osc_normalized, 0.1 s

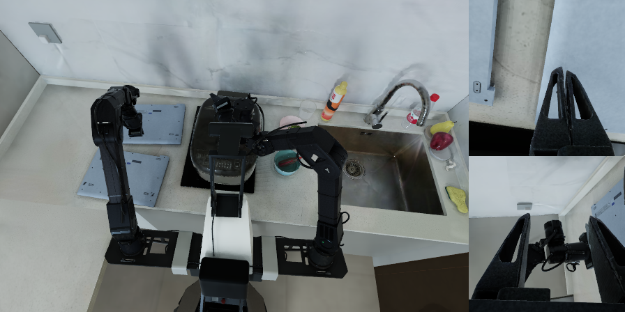R 386 63 323, 80 56 -21, -13 -18 -97, 45. L 399 391 75, 2 -1 -100, 98 18 2, 0. Camera -166 -22 988, 47 1 -88, 5 -100 2

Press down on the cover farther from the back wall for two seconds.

[0.000, 0.000, 0.000, 0.000, 0.000, 0.000, 0.11, -0.126, 0.099, -0.003, 0.016, 0.031, 0.068, 1.00]
